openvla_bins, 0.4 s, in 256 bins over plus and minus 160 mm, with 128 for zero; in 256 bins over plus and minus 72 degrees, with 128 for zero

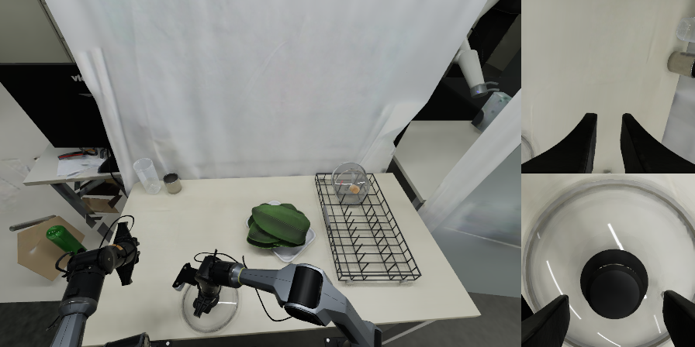R -166 396 781, -15 66 74, 34 -66 66, 71. L -377 225 710, -14 16 98, -14 -98 14, 19. Camera 913, 3 -70 -72

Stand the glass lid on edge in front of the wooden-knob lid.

126 139 139 128 128 128 182 128 128 128 128 128 128 48
